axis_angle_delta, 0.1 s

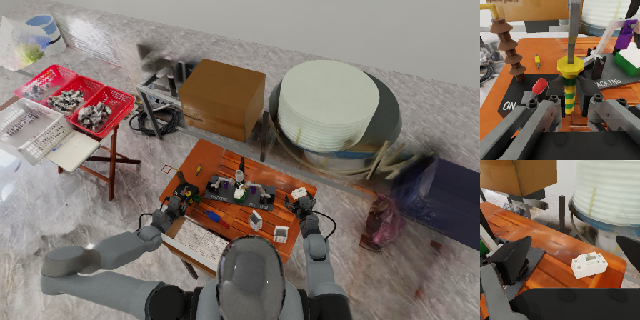R 542 -217 144, 95 14 -26, 15 -99 1, 98. L 527 293 121, 85 -40 -34, -42 -91 0, 16. Camera -110 4 1338, 57 3 -82, 3 -100 -2

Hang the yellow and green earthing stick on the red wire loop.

left position: -0.2 1.0 0.3; rotation: -0.90 -0.28 -0.34 0.2; gripper: 0.0
